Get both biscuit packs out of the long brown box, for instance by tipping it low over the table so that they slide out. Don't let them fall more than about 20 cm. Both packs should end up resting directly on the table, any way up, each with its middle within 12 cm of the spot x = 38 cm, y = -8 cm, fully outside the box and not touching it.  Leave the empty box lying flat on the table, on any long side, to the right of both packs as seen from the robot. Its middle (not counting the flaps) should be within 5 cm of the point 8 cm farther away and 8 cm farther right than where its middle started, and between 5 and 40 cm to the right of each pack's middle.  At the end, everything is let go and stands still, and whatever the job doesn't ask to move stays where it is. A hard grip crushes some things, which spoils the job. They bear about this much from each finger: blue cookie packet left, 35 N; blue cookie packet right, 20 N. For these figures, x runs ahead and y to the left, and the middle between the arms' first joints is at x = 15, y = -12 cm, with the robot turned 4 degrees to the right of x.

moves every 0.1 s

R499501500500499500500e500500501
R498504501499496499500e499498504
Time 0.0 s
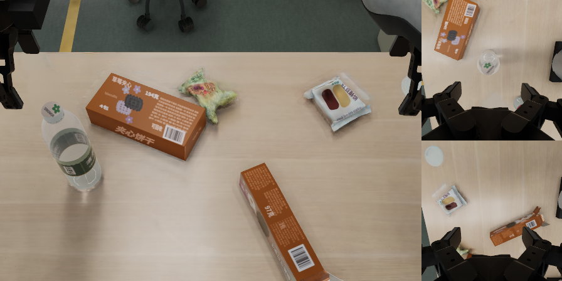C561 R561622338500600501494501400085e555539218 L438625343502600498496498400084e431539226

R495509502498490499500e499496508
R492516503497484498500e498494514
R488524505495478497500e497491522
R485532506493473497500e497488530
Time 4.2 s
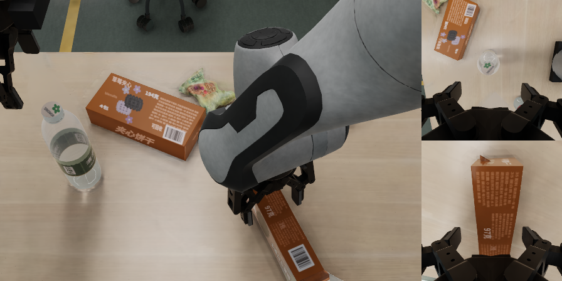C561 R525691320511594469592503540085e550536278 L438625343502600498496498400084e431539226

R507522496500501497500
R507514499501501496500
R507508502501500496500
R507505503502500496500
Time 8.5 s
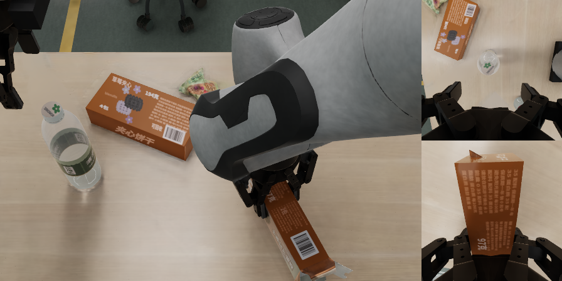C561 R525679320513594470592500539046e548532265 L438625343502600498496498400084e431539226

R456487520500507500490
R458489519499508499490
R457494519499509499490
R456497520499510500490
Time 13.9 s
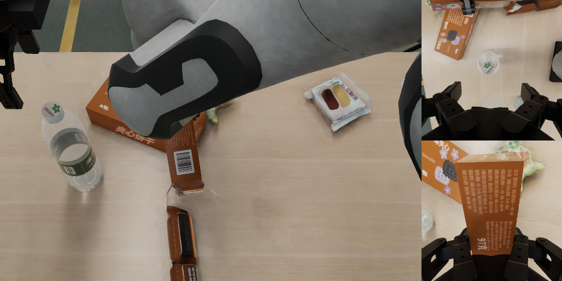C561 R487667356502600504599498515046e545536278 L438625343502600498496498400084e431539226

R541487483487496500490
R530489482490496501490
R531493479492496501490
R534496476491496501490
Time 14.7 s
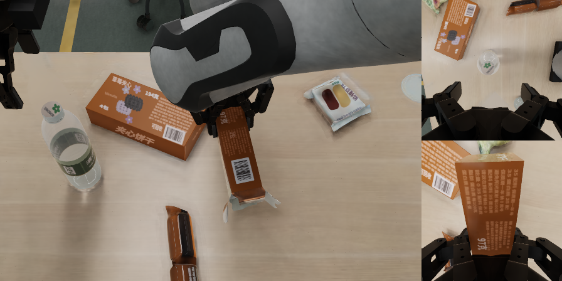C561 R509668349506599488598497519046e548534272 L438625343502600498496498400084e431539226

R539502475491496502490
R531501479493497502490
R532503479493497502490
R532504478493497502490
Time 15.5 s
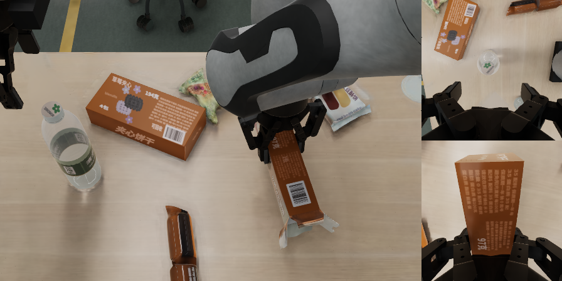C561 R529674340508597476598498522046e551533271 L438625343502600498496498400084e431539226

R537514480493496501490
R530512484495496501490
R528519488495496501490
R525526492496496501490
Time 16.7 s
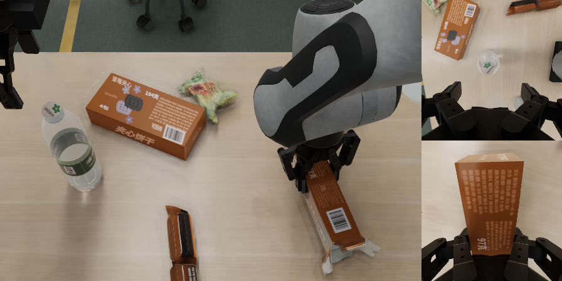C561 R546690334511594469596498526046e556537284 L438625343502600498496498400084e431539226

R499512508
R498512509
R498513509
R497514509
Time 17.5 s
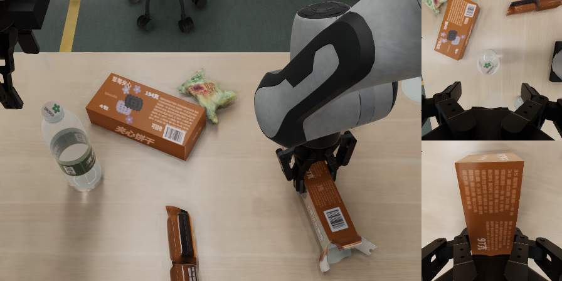C561 R545694336510594468596498526046e557539289 L438625343502600498496498400084e431539226

R498505505
R498505505
R498505504
R499504503
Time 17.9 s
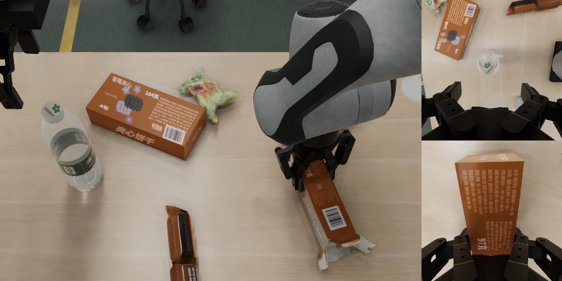C561 R545695337510594468596499526046e557540290 L438625343502600498496498400084e431539226

R500503501
hold
hold
hold
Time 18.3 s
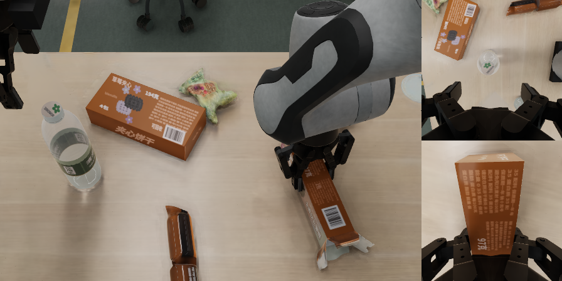C561 R545695337510594468597499526046e557541291 L438625343502600498496498400084e431539226

R500500500499499501539
R500499500499499501539
R500498500499499501539
R499497500500499501531
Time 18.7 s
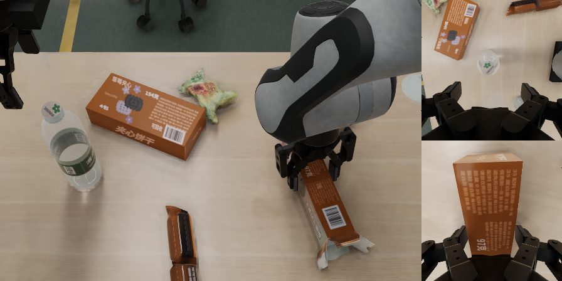C561 R545695338509594467597499525072e558541292 L438625343502600498496498400084e431539226

R498489502500499500519
R497482505500498500507
R495468509
R495455511
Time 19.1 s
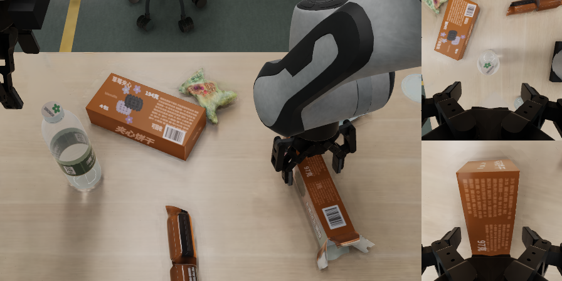C561 R545693340510594467597499526085e558540291 L438625343502600498496498400084e431539226

R494441514
R493431514
R493443508
R493460500
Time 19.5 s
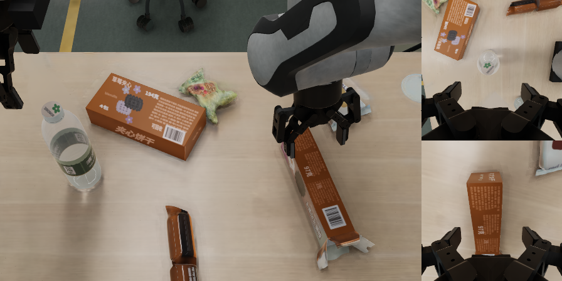C561 R545680347512594468596497527085e556537284 L438625343502600498496498400084e431539226

R493477493500500503500
R493487489499500504500
R492491488499500504500
R492491489499500504500
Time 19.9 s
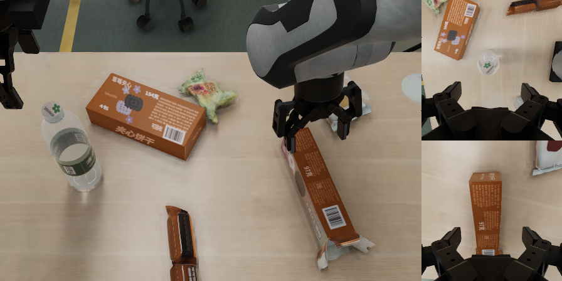C561 R544677347511594467596498527085e556536282 L438625343502600498496498400084e431539226

R494491490
R497491492
R499492495
R500495497
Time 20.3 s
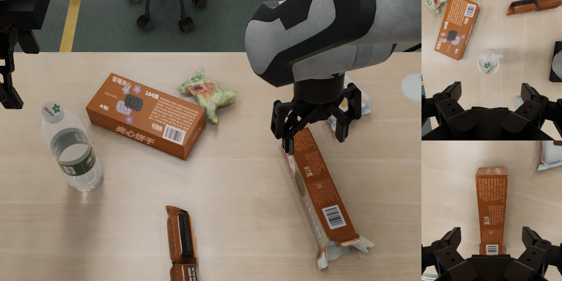C561 R543675344509594467596500527085e555535279 L438625343502600498496498400084e431539226

R500498499
hold
R499503501
R499503501
R499503502
R499503502
R499503502
R499503502
R499503502
R499503502
R499503502
R499502502
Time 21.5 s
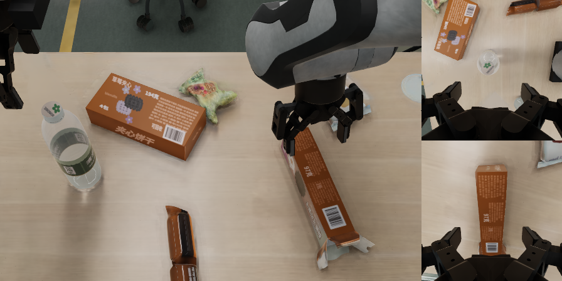C561 R543675344509594467596500527085e555535277 L438625343502600498496498400084e431539226

R499502502
R499501503
R499500503
R499500503
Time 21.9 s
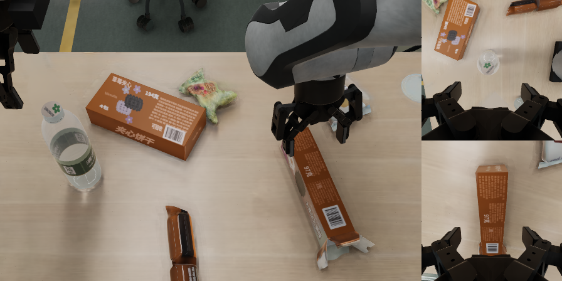C561 R543675344509594467596500527085e555535278 L438625343502600498496498400084e431539226

R499500502
hold
hold
hold
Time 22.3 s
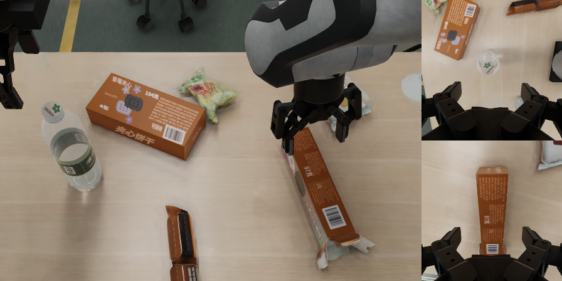C561 R543675344509594467596500527085e555535278 L438625343502600498496498400084e431539226

done
